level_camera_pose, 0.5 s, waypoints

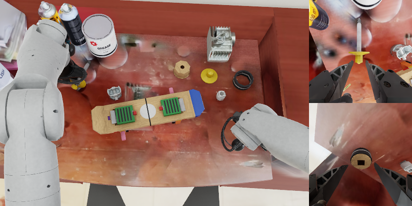R 326 910 263, 31 93 21, -65 4 76, 78. L -292 906 449, 0 100 1, 96 0 -27, 39. Camera 972, 0 93 38, 100 0 0
R581727316531593521435504576078 L427727362500600501596500473039

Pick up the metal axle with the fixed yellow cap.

L427732363501600501596499472038
